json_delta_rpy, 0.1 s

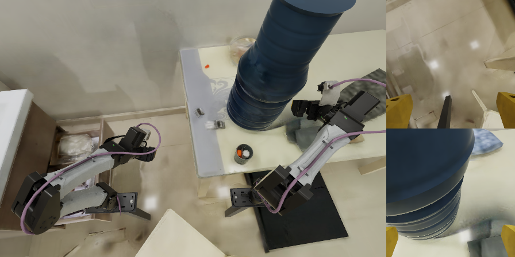R 276 -478 695, 85 -1 -53, -1 -100 0, 94. L 218 180 440, 44 -14 -89, -31 -95 0, 75. Camera -139 -33 1286, 48 -2 -88, -4 -100 0

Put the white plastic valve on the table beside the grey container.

{"left": {"position": {"x": -0.8, "y": 9.2, "z": -2.8}, "rotation": {"roll": -0.1, "pitch": 0.3, "yaw": 1.3}, "grip": 0.79}}
